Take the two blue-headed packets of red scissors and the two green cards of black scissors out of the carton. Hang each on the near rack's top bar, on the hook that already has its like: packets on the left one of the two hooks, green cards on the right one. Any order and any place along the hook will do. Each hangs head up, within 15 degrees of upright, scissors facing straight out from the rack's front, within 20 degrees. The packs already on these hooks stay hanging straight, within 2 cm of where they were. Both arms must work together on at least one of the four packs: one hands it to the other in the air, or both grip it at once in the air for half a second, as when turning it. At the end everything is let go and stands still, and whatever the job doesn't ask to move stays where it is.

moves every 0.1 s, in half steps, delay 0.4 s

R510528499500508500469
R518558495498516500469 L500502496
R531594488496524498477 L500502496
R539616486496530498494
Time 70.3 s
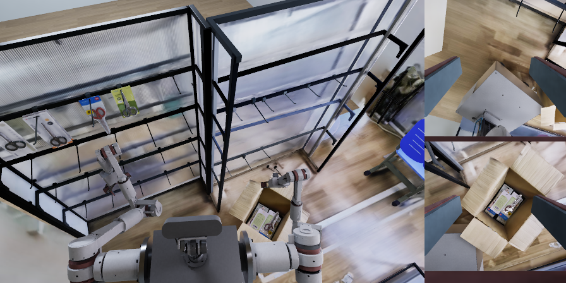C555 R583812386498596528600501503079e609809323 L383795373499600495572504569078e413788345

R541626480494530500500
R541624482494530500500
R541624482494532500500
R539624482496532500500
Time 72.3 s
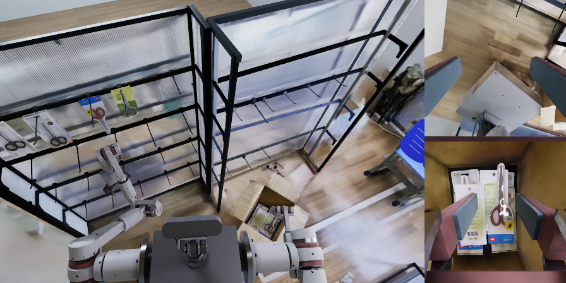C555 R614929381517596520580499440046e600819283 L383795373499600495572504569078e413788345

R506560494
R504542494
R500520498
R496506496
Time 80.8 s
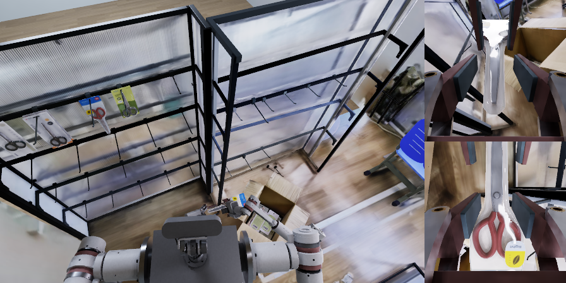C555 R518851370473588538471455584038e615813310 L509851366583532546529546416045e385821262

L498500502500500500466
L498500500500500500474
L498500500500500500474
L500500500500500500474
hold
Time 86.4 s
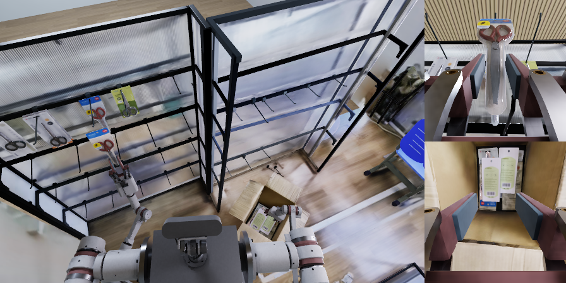C555 R596887365500598518583510445047e600817264 L390731384482411542592500540026e384821266

L500452500
L498462500e529504512
L498474500e532502508
L498488502
L500496500
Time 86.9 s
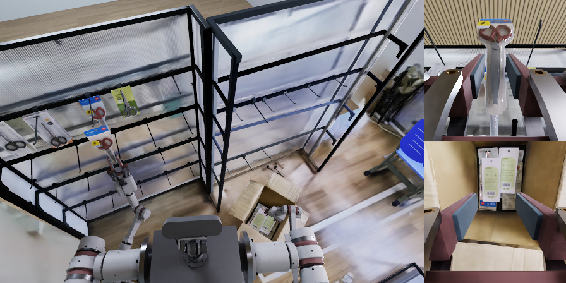C555 R596887365500598518583510445047e600817264 L391724383483410540592500539026e385821268

hold
hold
L496500506
L493502510502498500490
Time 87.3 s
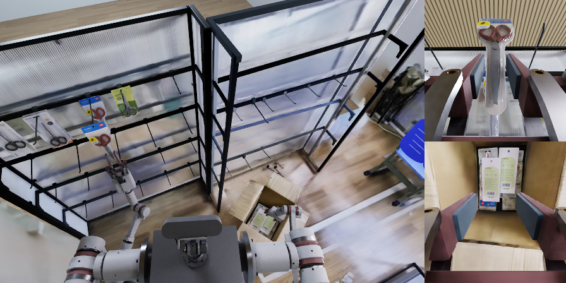C555 R596887365500598518583510445047e600817264 L391719383483410540592500539026e389821269

L493506512
L495512514
L495512514
L495510514e512500509
L495508510e514500505
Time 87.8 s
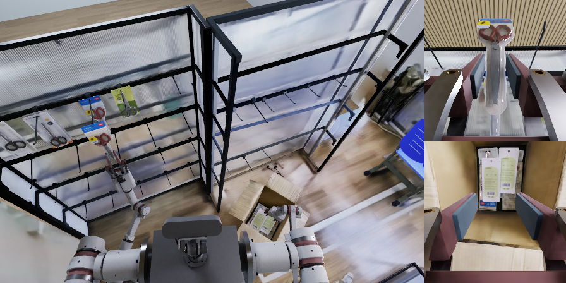C555 R596887365500598518583510445047e600817264 L391720384483410539592500540026e389821270

L496506506
L498502504
hold
hold
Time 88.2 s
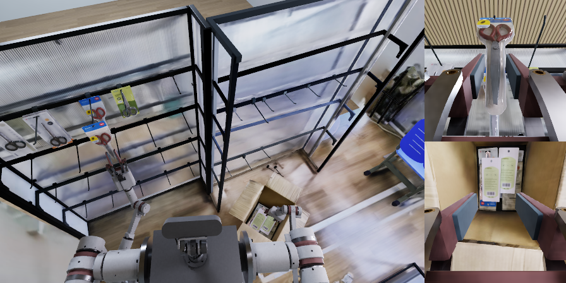C555 R596887365500598518583510445047e600817264 L390722387483410539592500540026e389821272

hold
L504504508489502489490
L507508518475502481490
L504506508485500487490
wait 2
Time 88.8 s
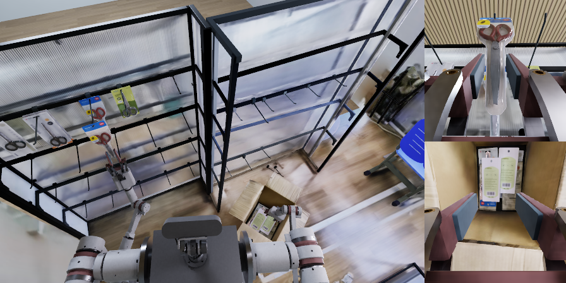C555 R596887365500598518583510445047e600817264 L389723388482410541592499540026e391822272

hold
hold
R492532498500502504510 L500500500500500500520
R484562495500502508510 L500500500500500500520
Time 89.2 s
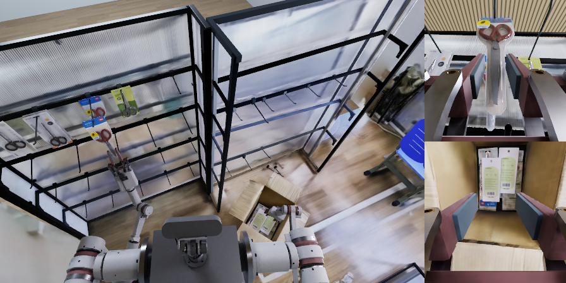C555 R596887365500598518583510445047e600817264 L390724390476416548592496539026e400821268

R474600491499500514508 L505514488500500500518
R469626488501500518500 L509530478
R467634484499502520500 L532552468
R467632484499502518500 L553564457
R474626491499502514500 L584568463
R482622497499502510500 L608564470
